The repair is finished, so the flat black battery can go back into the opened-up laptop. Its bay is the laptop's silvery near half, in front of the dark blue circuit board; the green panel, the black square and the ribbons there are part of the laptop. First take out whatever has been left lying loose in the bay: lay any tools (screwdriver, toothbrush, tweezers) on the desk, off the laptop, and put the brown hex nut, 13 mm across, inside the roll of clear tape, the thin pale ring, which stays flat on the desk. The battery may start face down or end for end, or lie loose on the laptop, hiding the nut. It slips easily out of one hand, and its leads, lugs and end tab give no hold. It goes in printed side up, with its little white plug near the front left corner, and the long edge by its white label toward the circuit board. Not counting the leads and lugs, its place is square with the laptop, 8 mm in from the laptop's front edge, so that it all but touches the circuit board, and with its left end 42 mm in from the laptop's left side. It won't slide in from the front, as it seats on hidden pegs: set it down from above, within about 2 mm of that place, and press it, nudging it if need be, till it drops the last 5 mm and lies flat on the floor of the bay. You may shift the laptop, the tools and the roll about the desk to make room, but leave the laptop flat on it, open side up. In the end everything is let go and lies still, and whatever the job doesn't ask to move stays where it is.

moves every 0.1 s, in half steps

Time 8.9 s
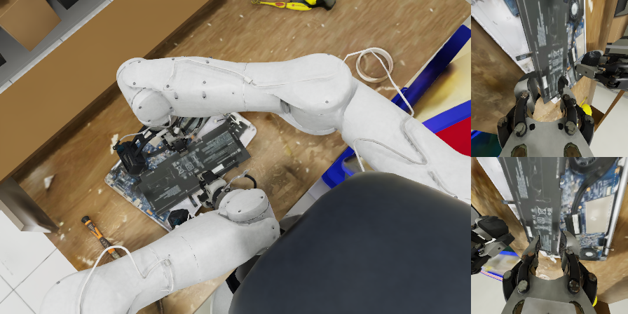C577 R470734306511596476446526580036e538654310 L482734286456580542464442573037e450647226

R500514500e488480496 L497510501
R503510509 L500512500e510482514
R501512506 L503514499e514478519
R500508500 L498506503
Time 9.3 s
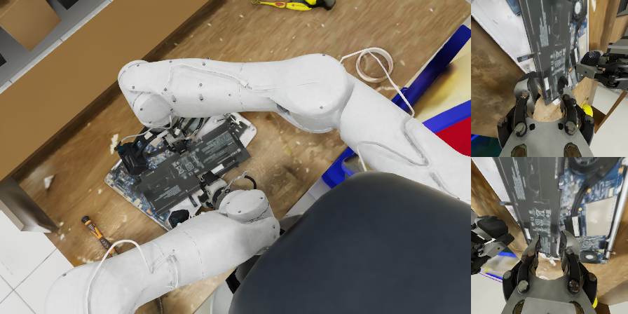C577 R470737307511596476446526580036e536652309 L482736286456579542465442573037e452644228

R500504500e492490497
Re494488498 Le504492505
R499500504 Le504492505
hold
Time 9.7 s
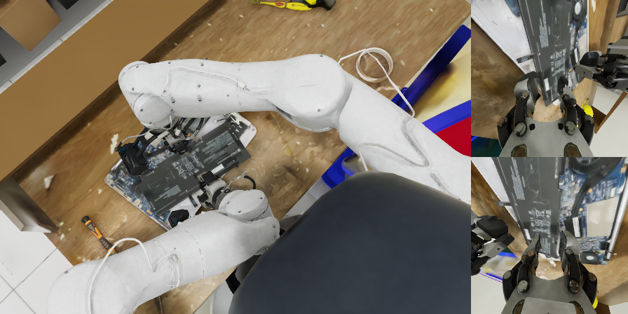C577 R470738306511596476446526580036e535651309 L482737286456579542465442573037e453643229

hold
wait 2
R501512498 L501512506
R501526498498502499500 L500524507498500499500
R505536496498502496500 L501534506497502498500
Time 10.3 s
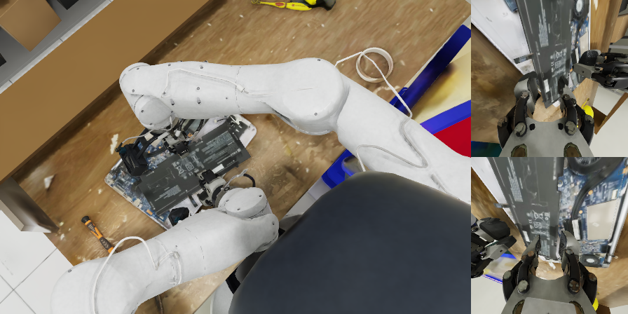C577 R470740306511596475447527580036e535652307 L482739288456579542465442573037e454644230

R503538495 L502534504e515502510
R503528495 L501526503e515494513
R505520496 L498514503
R505510496e493494495 L494506505
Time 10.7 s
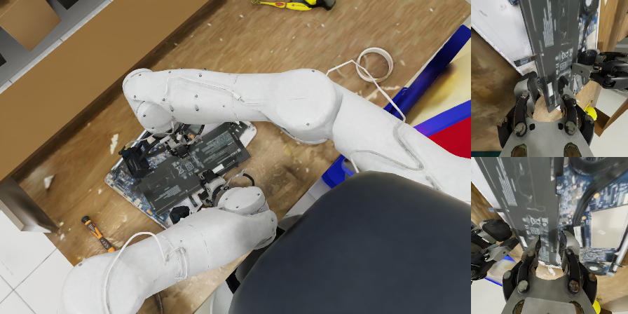C577 R470745305512596475448528581036e533655305 L481744289457580542465442574037e456644231

R506504492e496488499 L495502507
R508500496 L494502508
R508500491 L493502510e505488506
R508500491 L495498511e504484508
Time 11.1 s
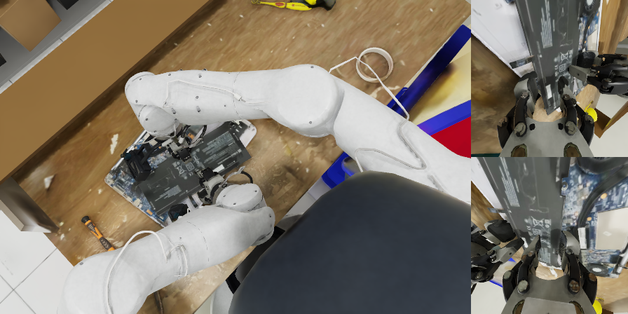C577 R471746304512596475448527581036e534653307 L481744289458581541465444575037e457644232

R508502488 L491490513
R507504486 L490486515
R507504483e497490501 L486484517
R507502483e494490498 L486486517
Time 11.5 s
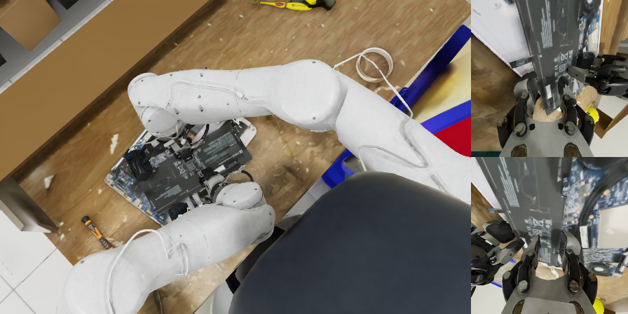C577 R472746304511597476449526582038e535651308 L481744290458582540465445576038e457642232

R506502485 L486488517
R503500482494496498500 L487486515
R503496482494498498500 L487482515
R503490482 L485474514
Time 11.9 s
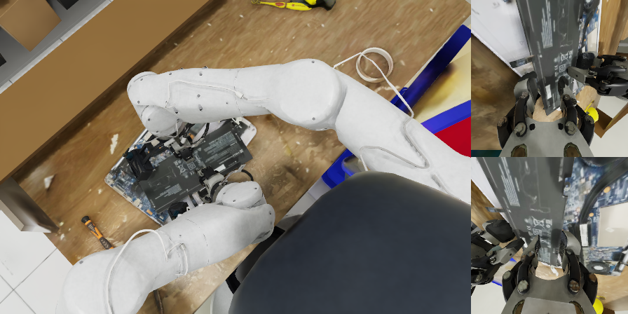C577 R472745305512596476449526582038e535650308 L481743290459582540465445576038e457642232

R501484481 L485468514
R503482482 L487468515
R503484482 L487470515e499472504
R503492482 L487478515e499476504
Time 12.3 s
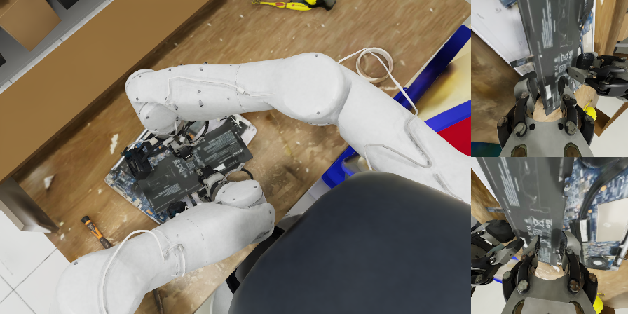C577 R472741305512596476449526582038e535648309 L481740290458582540465445576038e456639233

R503498482e495492497 L486484517
R504502481e495494497 L487490515
R503502482 L487490515
R504502481 L488490514
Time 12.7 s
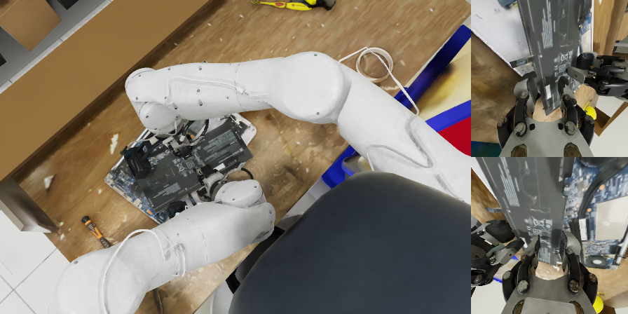C577 R472741305512596476449526582038e535647310 L481739290458582540465445576039e456638233

R502502480 L488490514
R501502481 L487490515
R503502482 L487490515
R504502481 L487490515
R504504481 L487490515
R503504482 L487490515
R503502482 L485488514
R504502481 L485490514
R505502479496502499500 L488490511504504501500
R508502479496508499500 L489488509504508501500
R513502478496518499500 L489486505503518502500
R517500475496524499500 L492486502505526503500
